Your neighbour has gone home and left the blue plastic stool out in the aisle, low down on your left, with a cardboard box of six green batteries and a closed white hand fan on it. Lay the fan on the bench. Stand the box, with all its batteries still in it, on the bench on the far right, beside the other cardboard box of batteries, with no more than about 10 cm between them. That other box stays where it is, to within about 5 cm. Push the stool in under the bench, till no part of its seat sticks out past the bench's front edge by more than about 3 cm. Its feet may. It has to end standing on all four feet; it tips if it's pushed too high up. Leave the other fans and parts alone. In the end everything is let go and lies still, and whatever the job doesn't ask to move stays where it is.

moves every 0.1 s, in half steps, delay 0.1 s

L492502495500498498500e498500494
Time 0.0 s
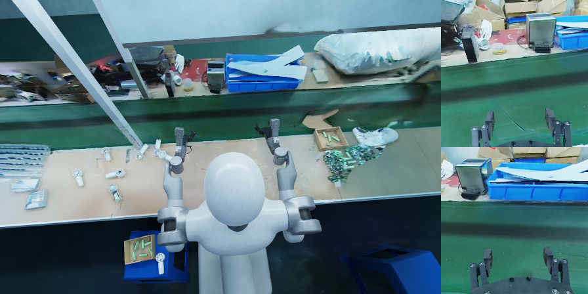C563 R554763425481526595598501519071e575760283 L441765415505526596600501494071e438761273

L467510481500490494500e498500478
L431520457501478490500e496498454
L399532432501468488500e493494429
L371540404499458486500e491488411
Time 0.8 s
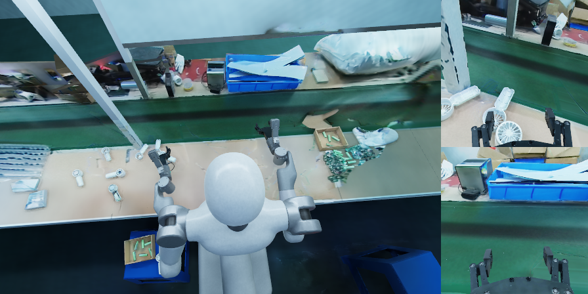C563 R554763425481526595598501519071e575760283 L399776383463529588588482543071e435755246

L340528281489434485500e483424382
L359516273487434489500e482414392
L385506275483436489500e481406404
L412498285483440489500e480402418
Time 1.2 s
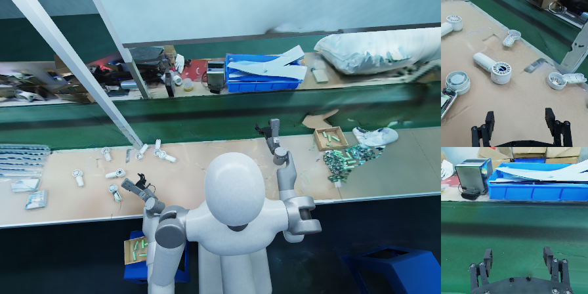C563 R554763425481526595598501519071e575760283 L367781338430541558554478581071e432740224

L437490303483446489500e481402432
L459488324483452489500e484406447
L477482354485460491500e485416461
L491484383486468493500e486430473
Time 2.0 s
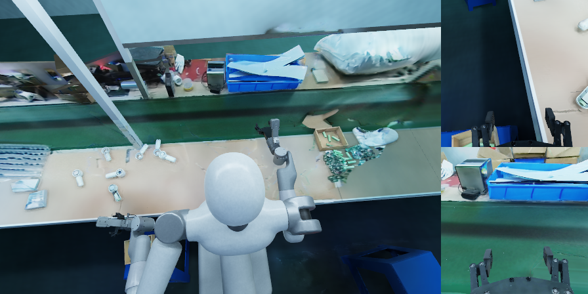C563 R554763425481526595598501519071e575760283 L355778283418557506502492600071e427712208

hold
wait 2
L499516492498500496500e500502500
L500560468493498483500e500502500
L503614434484496467500e502504500
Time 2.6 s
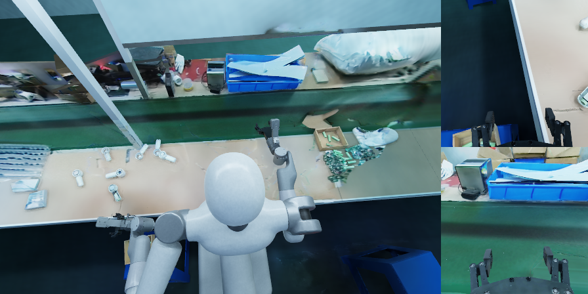C563 R554763425481526595598501519071e575760283 L355778283419558507502492600071e427712207

L513652405483492455500e502504500
L527664386488488447500e502504500
L541656377494482445500e502504500
L549634381500478448500e504504500
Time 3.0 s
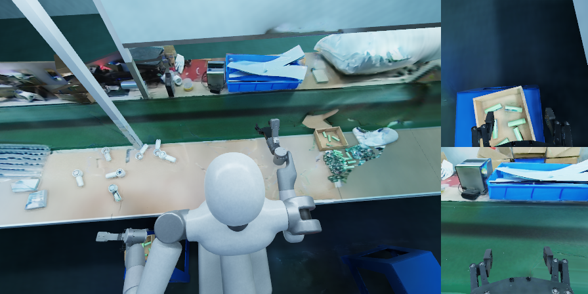C563 R554763425481526595598501519071e575760283 L360811263446584496495501600071e427712208

L550606397505476456500e504504500
L540572423508478469500e504504500
L524540454506486480500e502502500
L507516481503494492500e500502500
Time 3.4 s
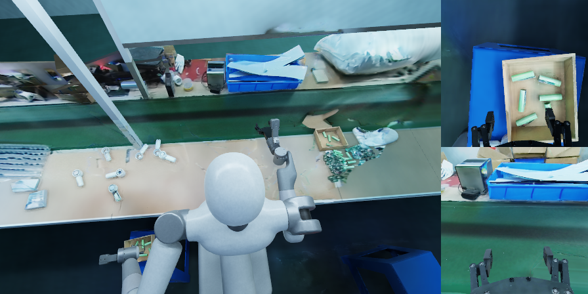C563 R554763425481526595598501519071e575760283 L369831246473596494481501598071e427713208

L500504498
hold
hold
hold
L505530492500500500475
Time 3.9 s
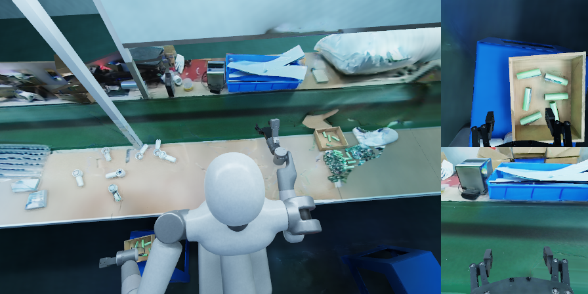C563 R554763425481526595598501519071e575760283 L370832244475597494479500598071e427713208

L507554486500500500475
L511554487500500500484
L505544492500502500494
L500538494
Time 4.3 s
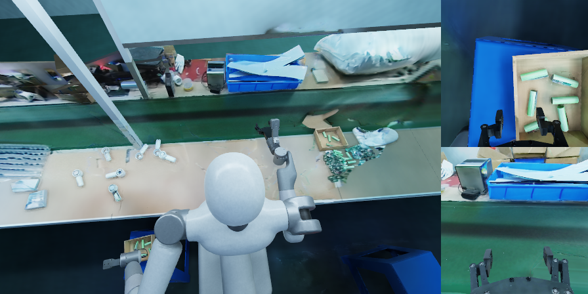C563 R554763425481526595598501519071e575760283 L371840242475597495479500598046e427718210

L498530498
L498524500
L498522500
L498518500
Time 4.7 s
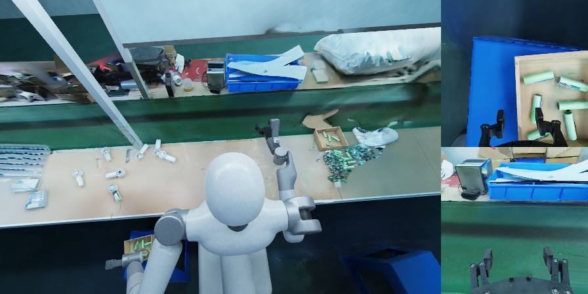C563 R554763425481526595598501519071e575760283 L371846242475597495480500598043e427721212

L498514500
L498514500
L498516500
L500516500
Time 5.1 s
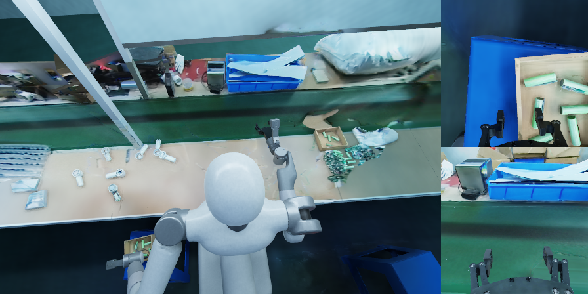C563 R554763425481526595598501519071e575760283 L370849241475597495480500598043e426724213

L500512500
L500506500
hold
hold
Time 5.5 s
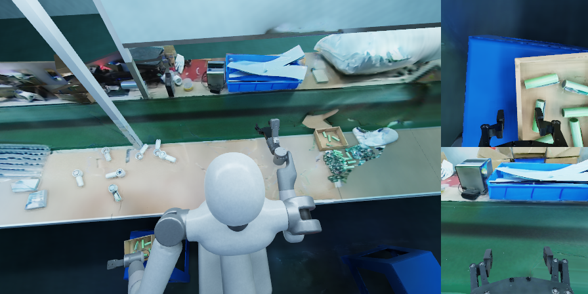C563 R554763425481526595598501519071e575760283 L370851242475597495480500598043e426725214

hold
L500500500500500500460
L500500500500500500460
L500500500500500500470
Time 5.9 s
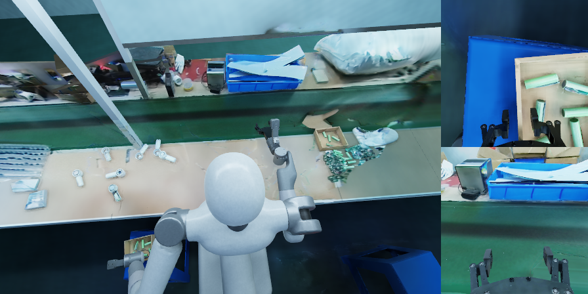C563 R554763425481526595598501519071e575760283 L370851242475597495480500598020e426725214

L500500500500500500491
hold
hold
hold
L490458499
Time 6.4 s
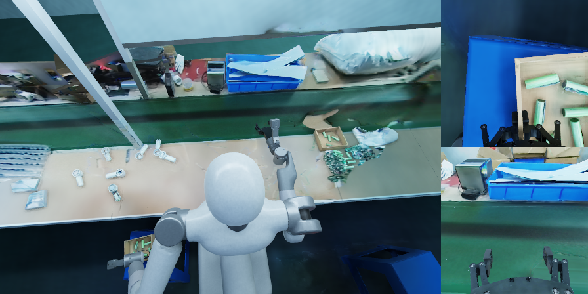C563 R554763425481526595598501519071e575760283 L370851241475597495480500598005e426724214

L482416499
L474394500500506502496
L476394502498512502496
L473396506498518502496
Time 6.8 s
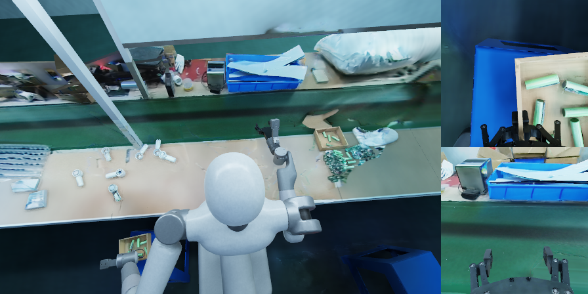C563 R554763425481526595598501519071e575760283 L367836242475597496482500598005e426715209

L473396510500522500496
L473396510500524500496e524452480
L471396510500524502496e534466480
L471396512502520502496
